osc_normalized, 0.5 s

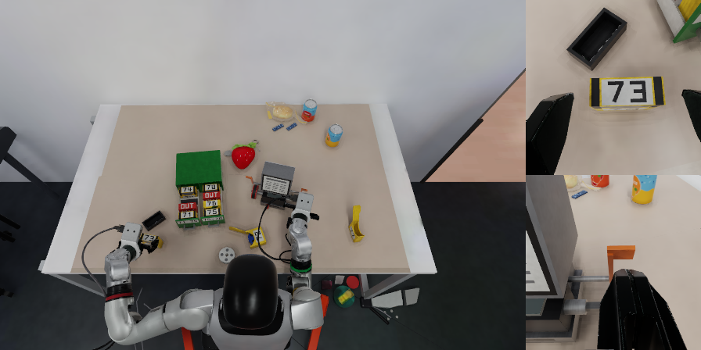R 392 -156 123, 93 -18 -33, -20 -98 0, 0. L 223 374 85, 68 -11 -73, -15 -99 1, 78. Camera -108 -15 1107, 51 1 -86, 5 -100 2

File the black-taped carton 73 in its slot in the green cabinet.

[0.000, 0.000, 0.000, 0.000, 0.000, 0.000, 0.99, 0.052, -0.013, -0.085, 0.000, 0.000, 0.000, -0.89]
